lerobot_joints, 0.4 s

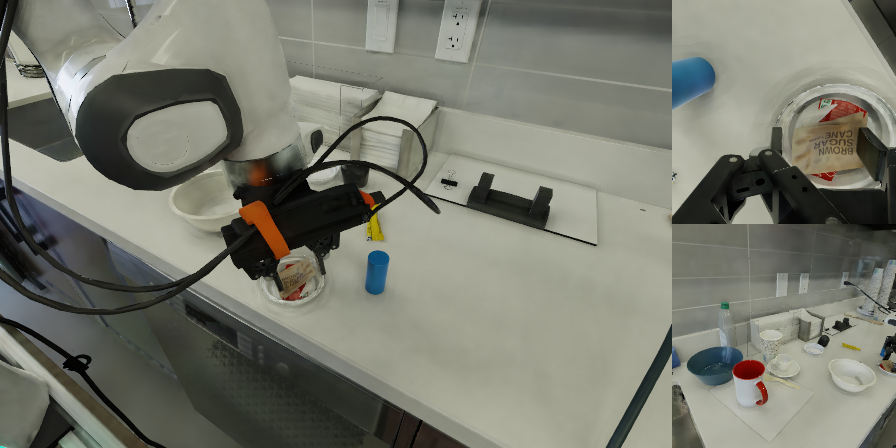R joints 0 -4 -35 -164 -14 170 -72, 337 -205 22, 12 -9 -99, -78 61 -16, 56. Camera 76 -417 383, 67 39 -63, 51 -86 1
{"j1.pos": 0.3, "j2.pos": -3.9, "j3.pos": -34.7, "j4.pos": -163.9, "j5.pos": -14.3, "j6.pos": 169.6, "j7.pos": -71.8, "grip.pos": 66}

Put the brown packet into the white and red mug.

{"j1.pos": -2.3, "j2.pos": -8.1, "j3.pos": -33.3, "j4.pos": -165.4, "j5.pos": -20.2, "j6.pos": 167.0, "j7.pos": -67.6, "grip.pos": 4}
